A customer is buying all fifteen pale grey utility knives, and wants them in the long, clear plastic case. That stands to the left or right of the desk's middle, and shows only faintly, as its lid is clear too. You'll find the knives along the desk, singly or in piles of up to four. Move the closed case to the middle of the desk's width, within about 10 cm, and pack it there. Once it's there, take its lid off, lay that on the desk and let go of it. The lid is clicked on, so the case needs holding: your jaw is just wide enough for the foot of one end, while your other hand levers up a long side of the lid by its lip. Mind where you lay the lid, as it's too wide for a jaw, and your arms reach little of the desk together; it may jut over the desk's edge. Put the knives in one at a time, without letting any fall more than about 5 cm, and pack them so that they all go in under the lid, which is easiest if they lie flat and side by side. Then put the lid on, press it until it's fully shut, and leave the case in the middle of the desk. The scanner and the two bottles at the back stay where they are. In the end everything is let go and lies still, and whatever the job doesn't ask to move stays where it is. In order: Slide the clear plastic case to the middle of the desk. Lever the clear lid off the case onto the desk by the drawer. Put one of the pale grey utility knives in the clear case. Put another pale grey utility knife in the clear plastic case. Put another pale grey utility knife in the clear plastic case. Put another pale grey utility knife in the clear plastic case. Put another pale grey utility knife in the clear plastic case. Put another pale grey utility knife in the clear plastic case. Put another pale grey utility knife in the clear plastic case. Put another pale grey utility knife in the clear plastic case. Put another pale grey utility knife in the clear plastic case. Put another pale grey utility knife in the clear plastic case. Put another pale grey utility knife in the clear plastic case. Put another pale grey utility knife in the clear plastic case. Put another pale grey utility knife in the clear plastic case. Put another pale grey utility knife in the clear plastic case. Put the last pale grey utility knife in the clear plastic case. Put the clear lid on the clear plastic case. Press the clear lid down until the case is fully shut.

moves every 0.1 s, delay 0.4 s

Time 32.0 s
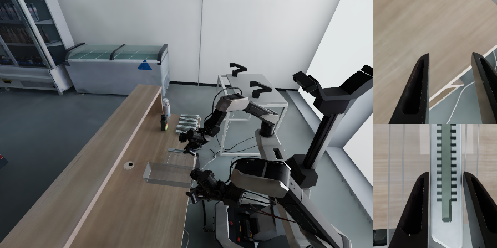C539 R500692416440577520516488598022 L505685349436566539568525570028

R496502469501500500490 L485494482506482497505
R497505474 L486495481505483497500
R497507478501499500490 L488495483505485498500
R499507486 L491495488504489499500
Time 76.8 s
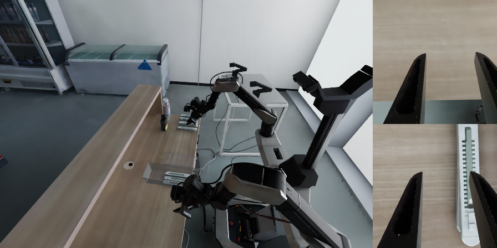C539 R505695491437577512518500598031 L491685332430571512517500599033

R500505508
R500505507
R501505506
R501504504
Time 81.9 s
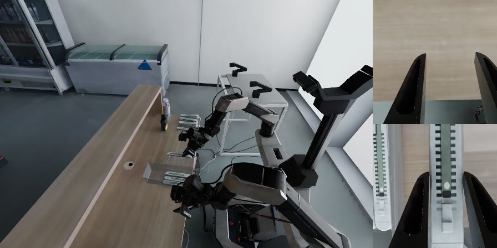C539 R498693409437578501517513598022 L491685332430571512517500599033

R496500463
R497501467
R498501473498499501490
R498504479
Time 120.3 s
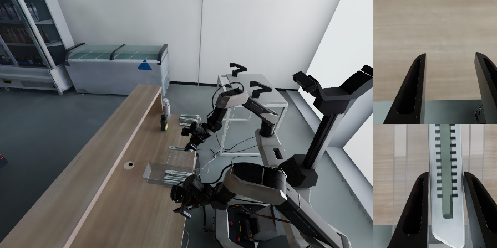C539 R501693421436576502517511598022 L491685332430571512517500599033

R495500461498499501490
R495500461
R495500460498499501490
R495500462
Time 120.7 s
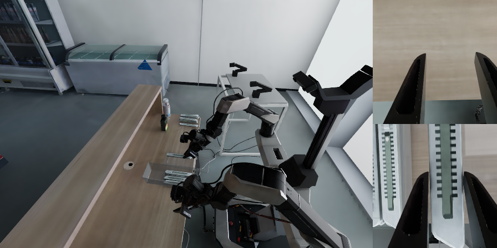C539 R500692406435576501517513598022 L491685332430571512517500599033

R496500466
R498501475499499500490
R498505481
R497506485
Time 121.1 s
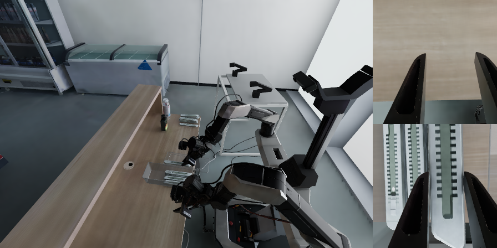C539 R498692392435576499516516597022 L491685332430571512517500599033

R498507487
R499506488
R499505490
R498503491
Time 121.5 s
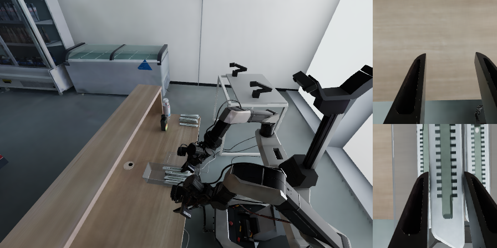C539 R497693383435576497515517597022 L491685332430571512517500599033

R498502492499500501490
R499502492
R499502493
R499501495
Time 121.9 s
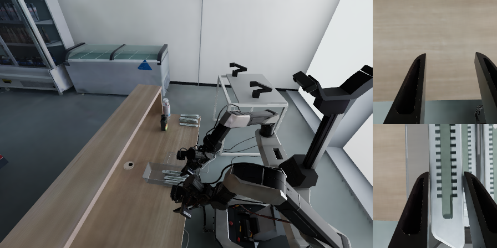C539 R496695380435576497515517597022 L491685332430571512517500599033

R499500498
hold
R499498499
R499498500
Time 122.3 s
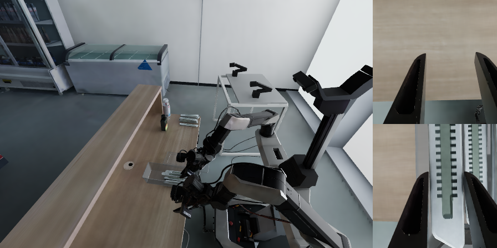C539 R496696377435576497515517597022 L491685332430571512517500599033

R499498499
R500498499
hold
R498506500
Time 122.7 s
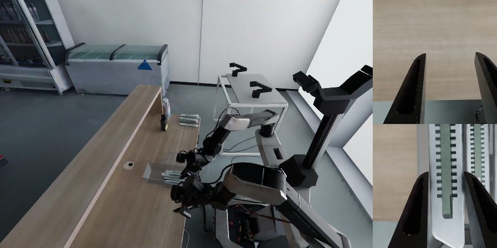C539 R496696377435576497515517597022 L491685332430571512517500599033

R496515501499501500490
R496525502
R498533503
R500531504
R500526504
R499514503500501500514
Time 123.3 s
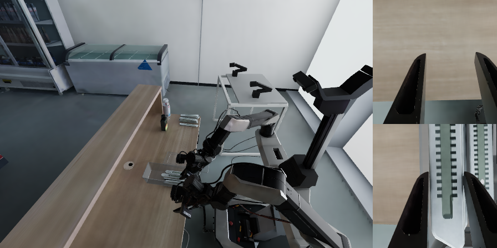C539 R495698376434575496515518597022 L491685332430571512517500599033

R498506502500501500505
R498502503
R498500501
R499500502
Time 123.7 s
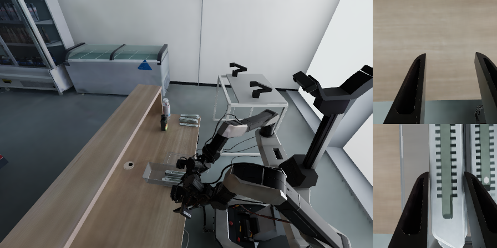C539 R496708376435576497516517597023 L491685332430571512517500599033

R499500502
R499500502
R499482502
R499464501
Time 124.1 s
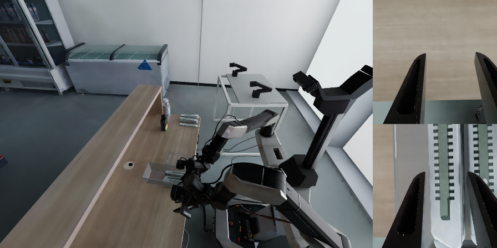C539 R495709376435576498516517597027 L491685332430571512517500599033

R499454510
R499452519
R502469532501500501500
R501483540
R502493540
R504496540502501499500
